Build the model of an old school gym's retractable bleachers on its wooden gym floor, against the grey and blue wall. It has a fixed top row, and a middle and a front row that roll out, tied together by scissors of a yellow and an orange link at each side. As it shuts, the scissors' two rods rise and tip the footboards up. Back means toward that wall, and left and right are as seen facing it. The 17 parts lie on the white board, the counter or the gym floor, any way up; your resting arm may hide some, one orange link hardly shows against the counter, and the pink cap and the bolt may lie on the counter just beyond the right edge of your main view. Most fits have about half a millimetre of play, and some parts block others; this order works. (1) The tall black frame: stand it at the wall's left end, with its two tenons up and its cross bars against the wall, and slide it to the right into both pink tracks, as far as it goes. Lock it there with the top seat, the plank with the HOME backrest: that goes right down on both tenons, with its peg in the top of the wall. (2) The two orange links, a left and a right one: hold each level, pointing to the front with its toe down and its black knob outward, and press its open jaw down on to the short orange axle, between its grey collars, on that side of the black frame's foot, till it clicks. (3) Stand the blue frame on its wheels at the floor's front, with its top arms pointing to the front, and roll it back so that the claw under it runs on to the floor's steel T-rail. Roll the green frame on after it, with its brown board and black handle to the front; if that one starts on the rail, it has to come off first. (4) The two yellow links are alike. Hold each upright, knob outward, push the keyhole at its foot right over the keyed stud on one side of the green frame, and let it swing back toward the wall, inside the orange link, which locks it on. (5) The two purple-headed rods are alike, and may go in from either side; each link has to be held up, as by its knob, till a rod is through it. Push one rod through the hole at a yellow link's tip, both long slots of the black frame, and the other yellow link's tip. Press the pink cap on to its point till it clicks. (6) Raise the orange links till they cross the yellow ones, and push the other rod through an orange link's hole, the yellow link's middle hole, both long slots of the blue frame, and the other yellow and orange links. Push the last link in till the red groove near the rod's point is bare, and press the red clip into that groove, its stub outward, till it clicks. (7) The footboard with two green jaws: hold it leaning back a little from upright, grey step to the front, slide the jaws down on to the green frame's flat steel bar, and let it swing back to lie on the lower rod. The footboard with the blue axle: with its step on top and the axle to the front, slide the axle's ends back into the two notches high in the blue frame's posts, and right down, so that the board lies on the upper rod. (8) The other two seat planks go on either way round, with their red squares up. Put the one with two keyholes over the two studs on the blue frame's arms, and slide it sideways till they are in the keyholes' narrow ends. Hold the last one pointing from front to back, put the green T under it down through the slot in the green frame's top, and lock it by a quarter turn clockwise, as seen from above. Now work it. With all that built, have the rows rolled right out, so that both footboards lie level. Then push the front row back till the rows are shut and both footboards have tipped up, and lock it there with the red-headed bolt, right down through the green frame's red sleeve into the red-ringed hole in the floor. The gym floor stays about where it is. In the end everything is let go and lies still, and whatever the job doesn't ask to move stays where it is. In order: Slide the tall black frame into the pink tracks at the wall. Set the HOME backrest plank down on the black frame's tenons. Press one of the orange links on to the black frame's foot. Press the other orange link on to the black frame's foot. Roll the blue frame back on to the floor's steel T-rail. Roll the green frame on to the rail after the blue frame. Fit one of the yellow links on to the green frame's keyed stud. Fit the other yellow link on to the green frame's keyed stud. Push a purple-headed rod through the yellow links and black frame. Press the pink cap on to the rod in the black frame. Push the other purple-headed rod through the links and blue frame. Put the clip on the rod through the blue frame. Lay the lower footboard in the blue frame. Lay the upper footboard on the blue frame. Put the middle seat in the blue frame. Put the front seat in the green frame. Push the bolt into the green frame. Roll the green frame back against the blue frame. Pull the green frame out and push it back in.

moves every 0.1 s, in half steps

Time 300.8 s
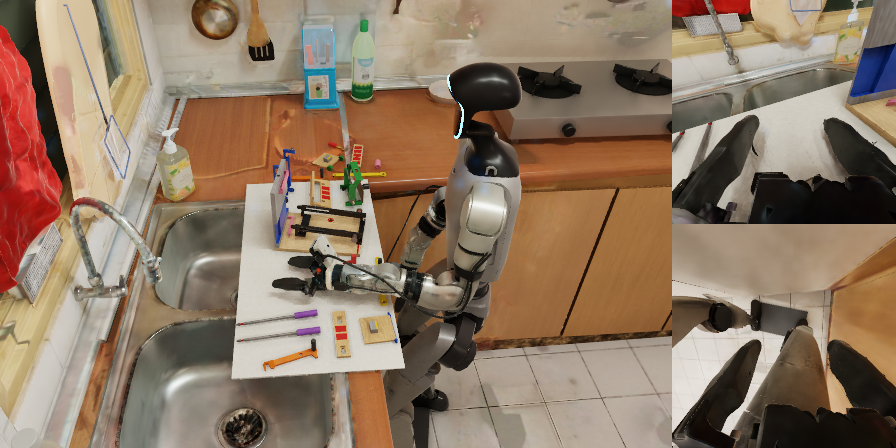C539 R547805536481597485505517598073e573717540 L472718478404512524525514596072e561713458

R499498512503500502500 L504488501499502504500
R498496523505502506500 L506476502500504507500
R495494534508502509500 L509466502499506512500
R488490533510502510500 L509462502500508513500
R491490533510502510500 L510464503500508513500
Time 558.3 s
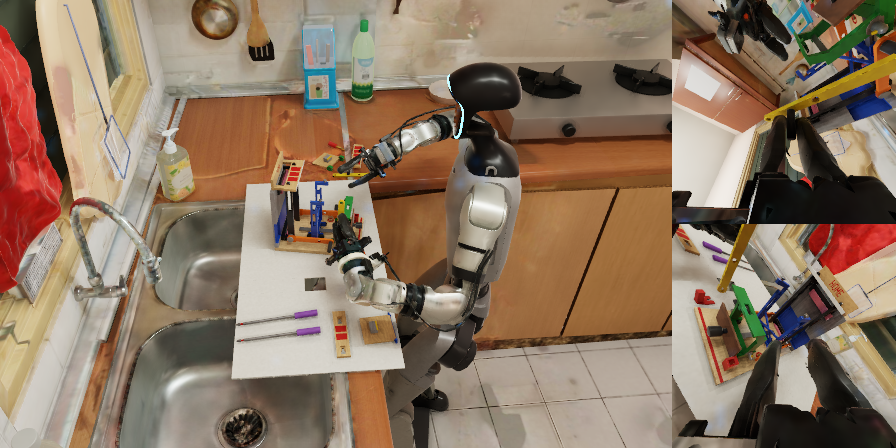C539 R506695535418529451444439557028e584684581 L503691489477477595433574502008e556704440

L493506510515502506492
L494502511517502508492
L496502509514502505492
L496504509511502506492e491494498
L497502508508502506492e490490493
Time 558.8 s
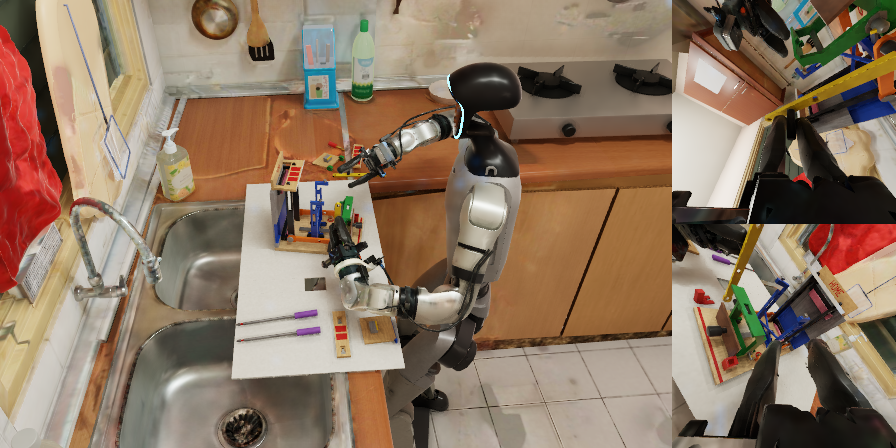C539 R506695535418529451445439557028e584683581 L501694491478467592431572509008e555704440

L498496509508502506492
L502492511506502505492
L503490510
L504490511e494488488
Re500488503 L503490510e492486487
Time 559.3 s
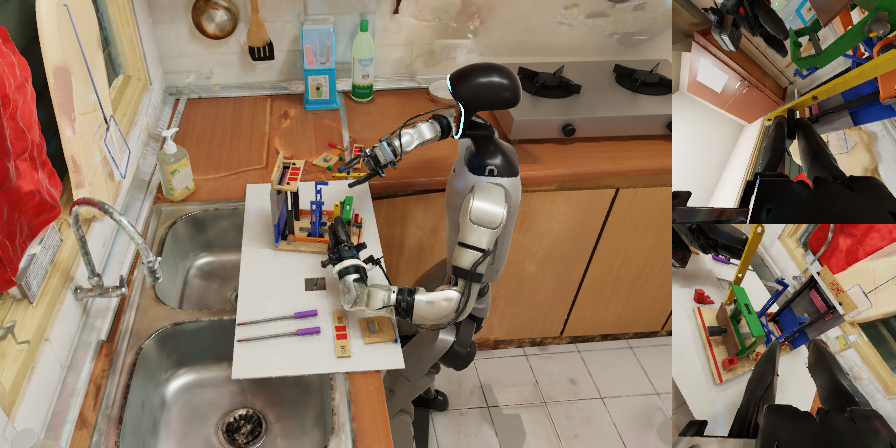C539 R506695535418529451445439556028e584683581 L501695492478465591430571510008e555703439

Re500488503 L504490511
L503488512
L503488510
L503488510
L503488510
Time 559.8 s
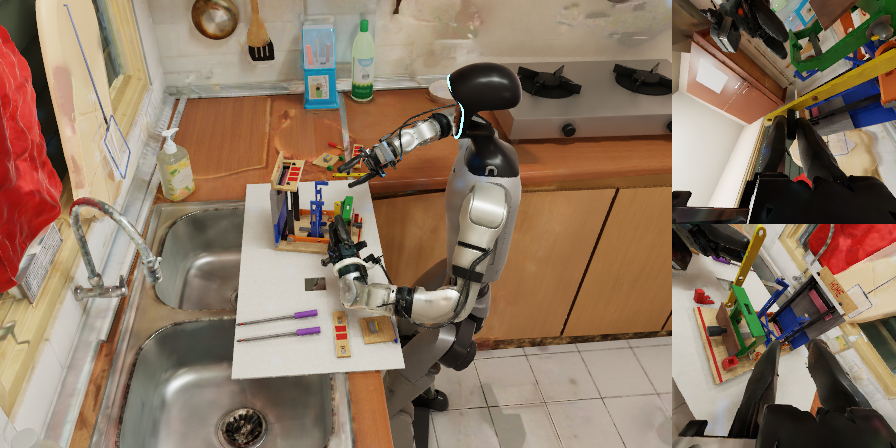C539 R506695535418529451445439556028e583682582 L501695493478465591430571510008e554702438

L504488511e495490494
L504488511e493490492
L503490510
L503490510
L502488507
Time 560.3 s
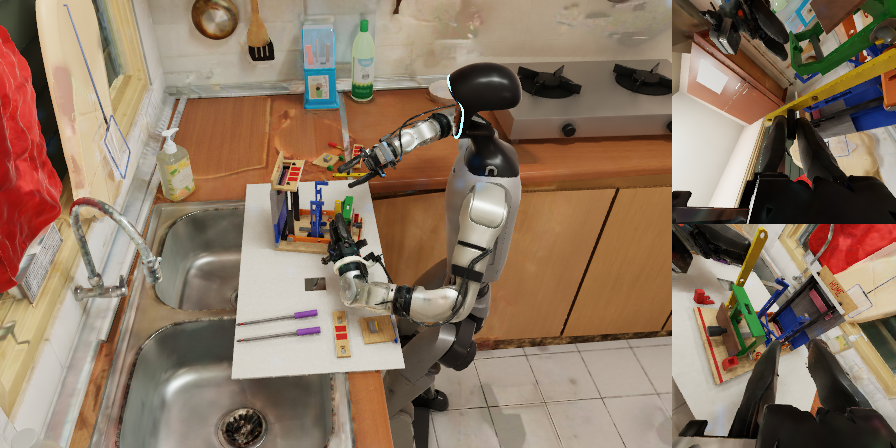C539 R506695535418529451445439557028e583682582 L501695495478465591430571510008e554701438

L502488507
L504488505
L502488504
L502490504
L502490504
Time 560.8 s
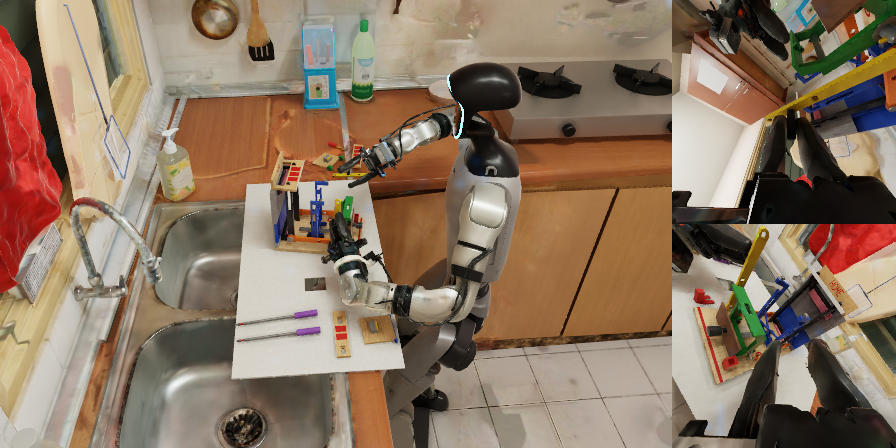C539 R506695535418529451445439557028e583682582 L501695495478465591430570511008e554701438

L502492504
L502494501
L500496500
hold
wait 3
L499498502502500494492
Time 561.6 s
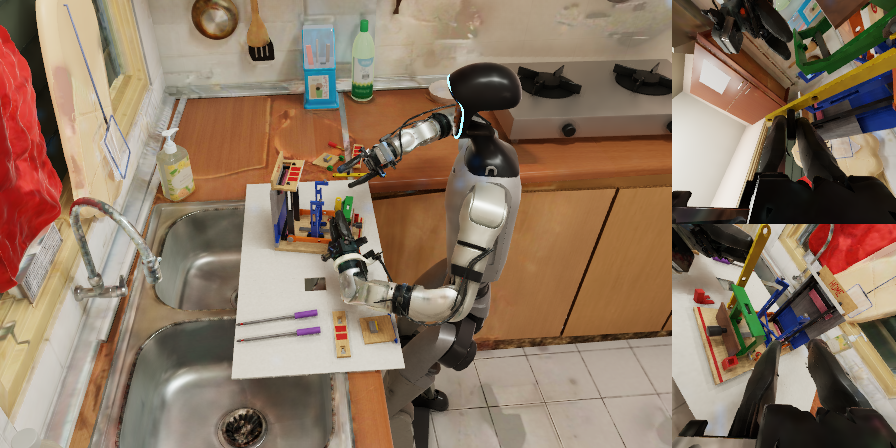C539 R506695535418529451445439557028e583682582 L501694496479464591429570512008e554701438

L500498503504500491492
L500498503503500492492
hold
hold
hold
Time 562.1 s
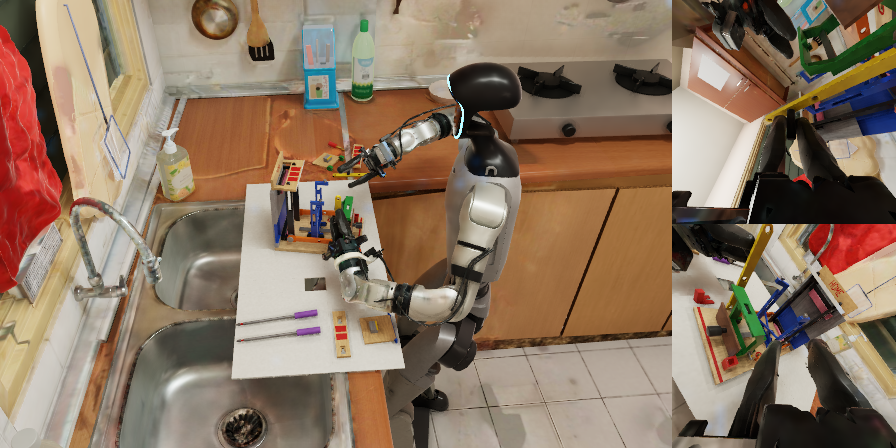C539 R506695535418529451445439557028e583682582 L501693496478463590432572513008e554701438

hold
L499504502
L500504503
L501504506
L500504507
L500502510
L502504511
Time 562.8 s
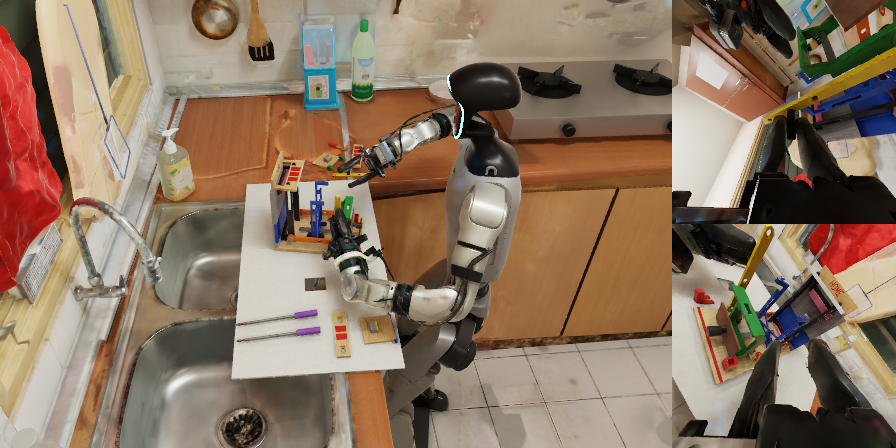C539 R506695535418529451445439557028e583682582 L501693497477462590432572513008e554702439

L503502512
L503502512
L503502512
L502502511
L502502511
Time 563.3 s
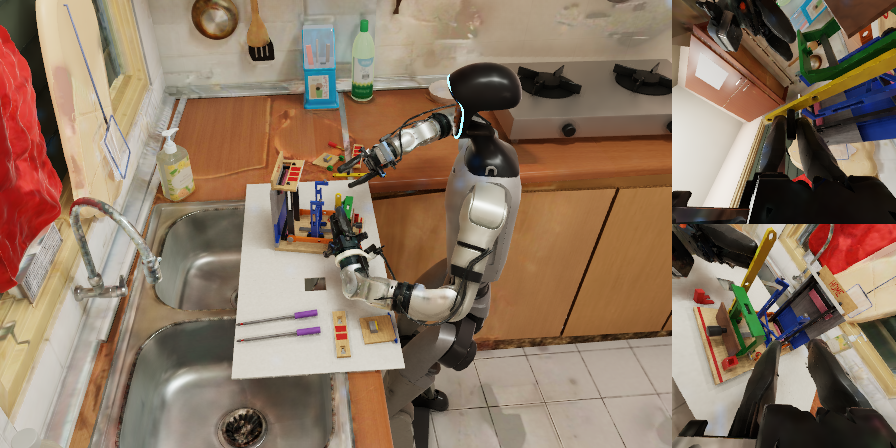C539 R506695535418529451445439557028e583682582 L502693499477462590432572513008e554702439

L502502514
L502502511
L502500507
L502502504
L504502505
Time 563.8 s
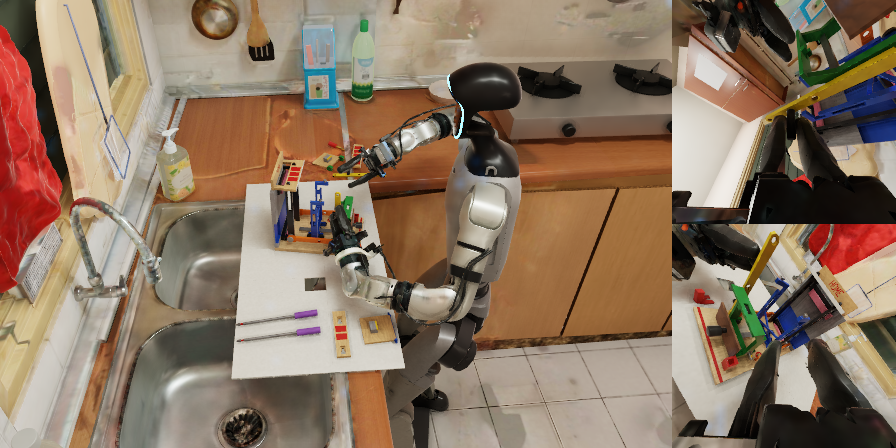C539 R506695535418529451445439557028e583682582 L502693500477463590432572513008e554703440

L502502504
L504502505
L502502504
L503502502
L503502502
hold
L500500500
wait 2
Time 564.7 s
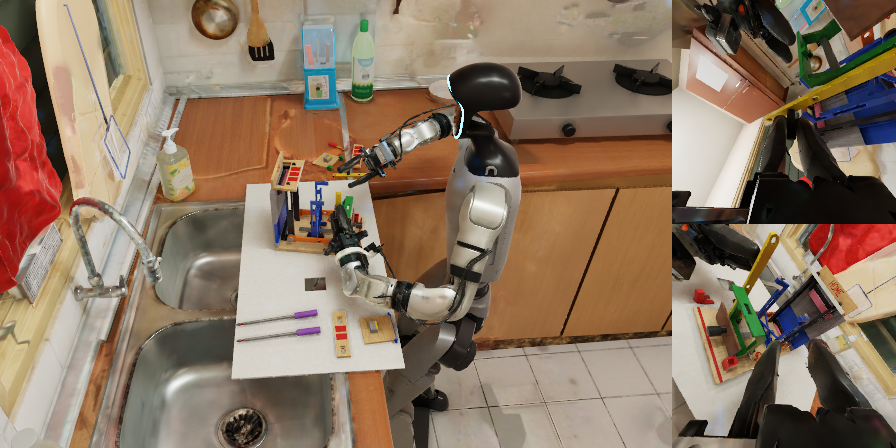C539 R506695535418529451445439557028e583682582 L502693500478463590432572513008e554702440

hold
L494500498500498493493
L487502498501496486493
L484502495502496481493
L482502497500498480493
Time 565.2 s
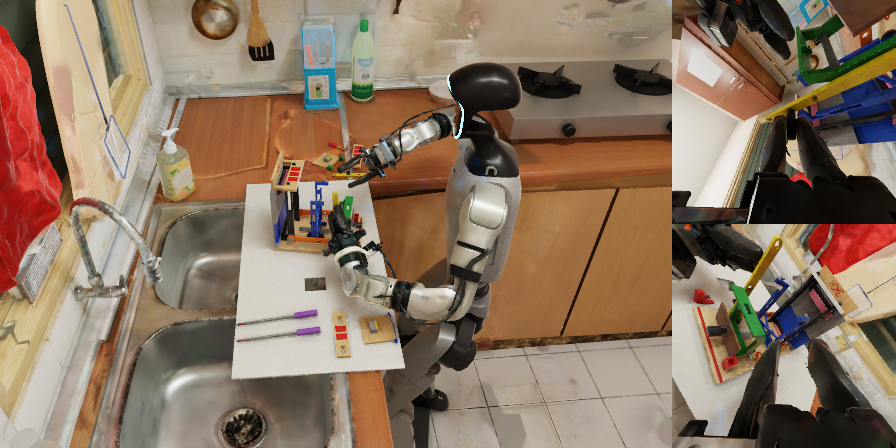C539 R506695535418529451445439557028e583682582 L500693500474464590437577513008e553702440

L481504498500498480493
L483504500499498482493
L483504500499498482493
L483504500497500480493
L483504500497500480493
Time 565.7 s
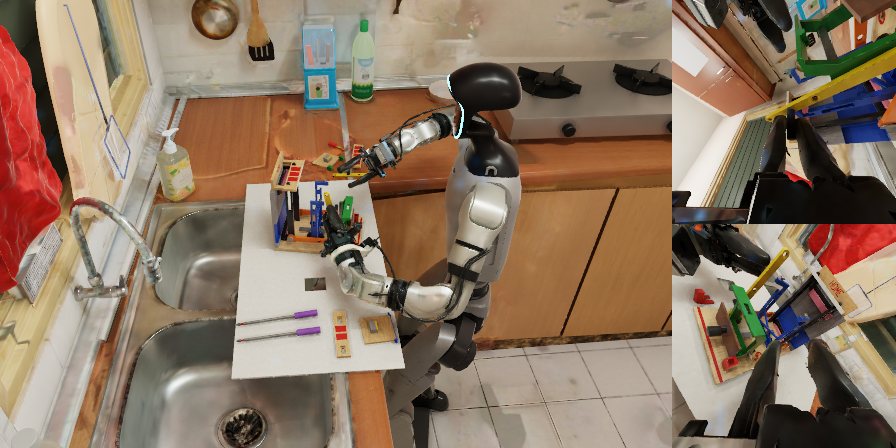C539 R506695535418529451445439557028e583682582 L497694500470469590447584511008e551701440

L483506500498500479493
L481506498498498479493
L484506498497498480493
L484506498497498480493
L484506498497498480493
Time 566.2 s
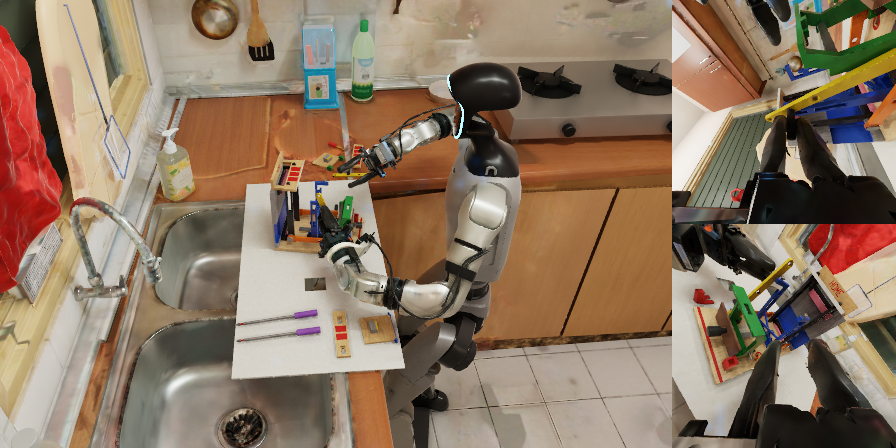C539 R506695535418529451445439557028e583682582 L494695501466475590458590510008e550700440

L484508498499498482493
L484508498499500482493
L481508498498500479493
L484508498497498480493
L484508498497498480493
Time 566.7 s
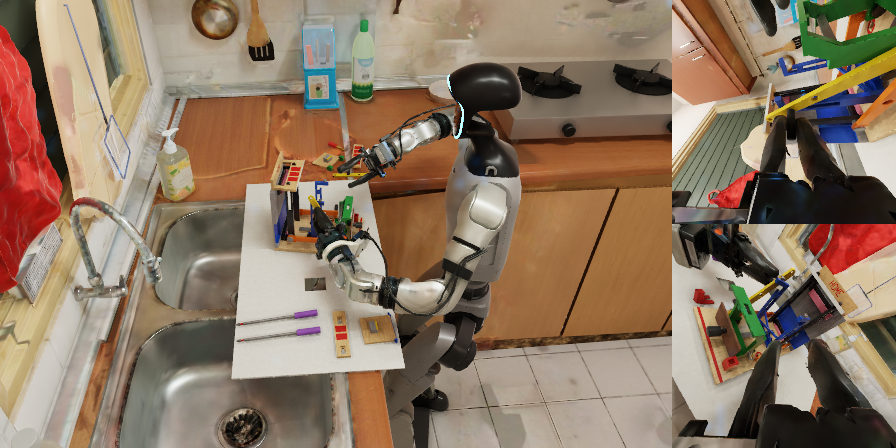C539 R506695535418529451445439557028e583682582 L491696501463481591471595508008e547699441

L484508498497498480493
L484508498499500482493
L485510496500498480493
L484510498498498479493
L484508498497498480493
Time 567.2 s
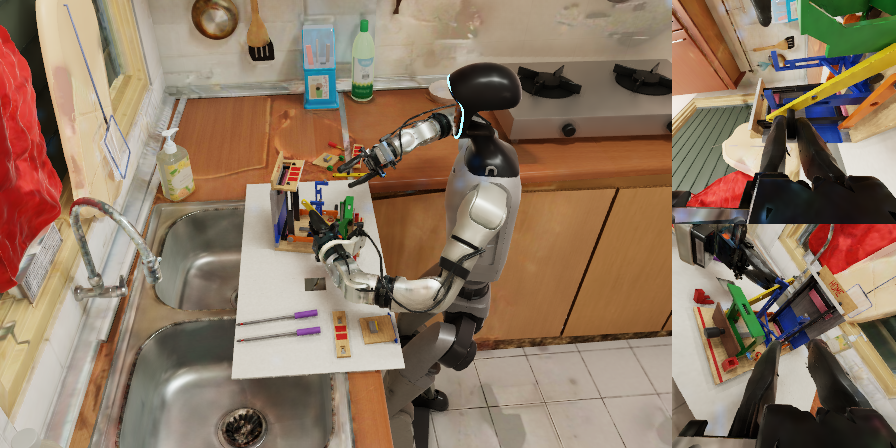C539 R506695535418529451445439557028e583682582 L488699502461490591487599506008e545698442

L484506498499498482493
L482506497500498480493
L482506497500498483493
L482506497500498483493
L482506497500496480493
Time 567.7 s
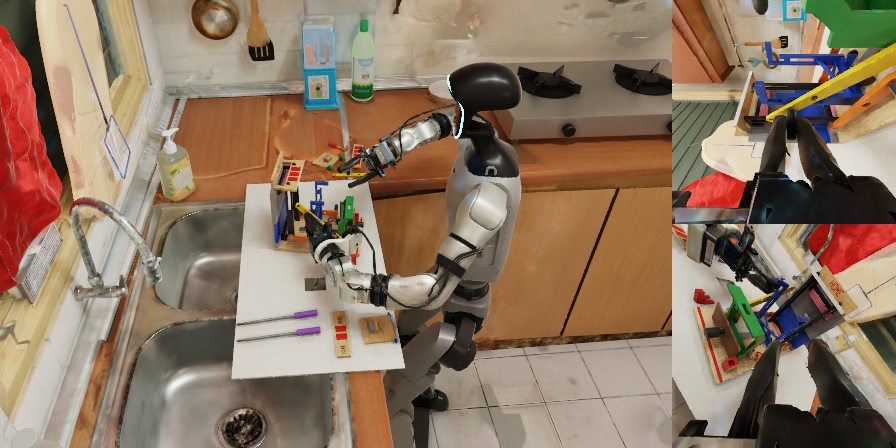C539 R506695535418529451445439557028e583682582 L486701502460497592500600504008e543697443

L485506496500496483493
L485506496500498483493
L482506497499498482493
L482506497499498482493
L484506495502496481493
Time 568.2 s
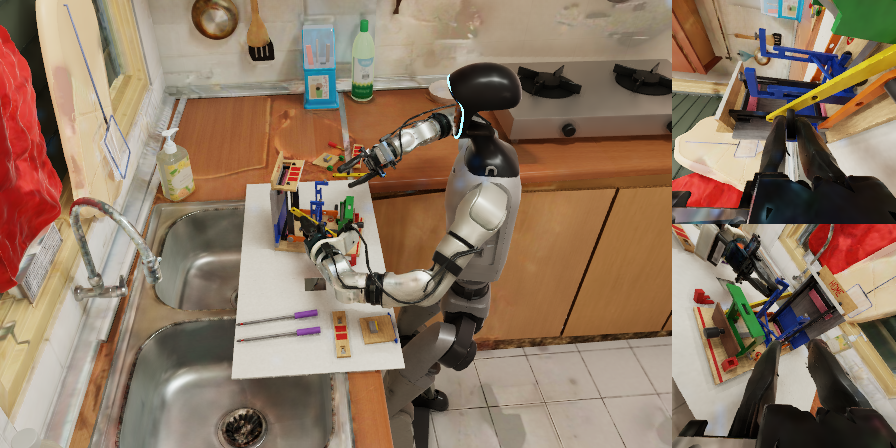C539 R506695535418529451445439557028e583682582 L483704502460504592514599501008e540696444

L485508496502496481493
L485506496500496483493
L487500498500498490493
L490496497
L492496497
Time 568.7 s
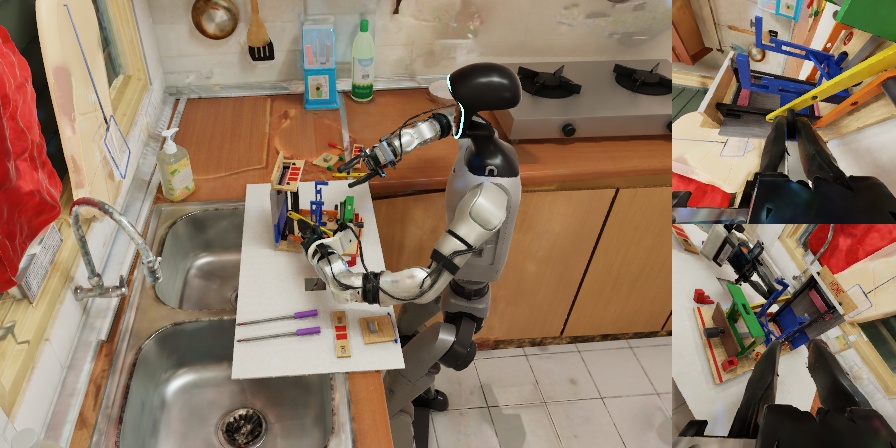C539 R506695535418529451445439557028e583682582 L482705502461509592523597501008e539695445

L494494495
L494492495
L494492495
L494494495
L494494495
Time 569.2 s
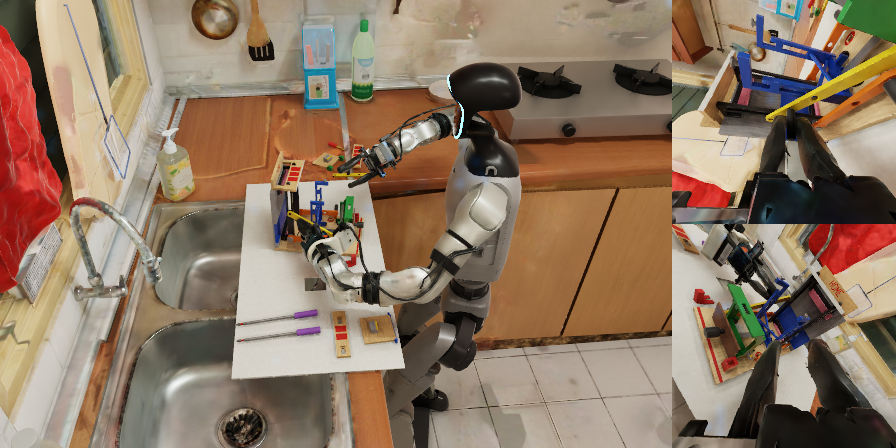C539 R506695535418529451445439557028e583682582 L482705502460508591523597501008e539695445

L495496496
L497496498
hold
hold
hold
